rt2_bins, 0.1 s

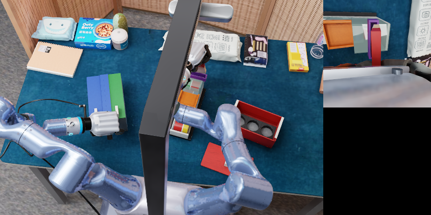R 524 -52 250, 24 -15 -96, 96 -11 25, 9, tips -22 90 130, -27 118 129, -29 83 76, -47 87 73, -63 88 64. L 258 236 125, -7 -1 -100, 29 -96 -1, 43, tips 33 77 135, 38 139 133, 36 85 76, 53 87 71, 71 91 66. Camera -339 -48 1463, 48 7 -87, 15 -99 0

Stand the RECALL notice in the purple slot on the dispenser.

0 128 128 126 128 128 128 255 128 128 128 128 128 128 128 128 128 128 128 128 128 128 128 128 128 128 128 128 128 151 128 128 128 128 128 128 128 128 128 128 128 128 128 128 128
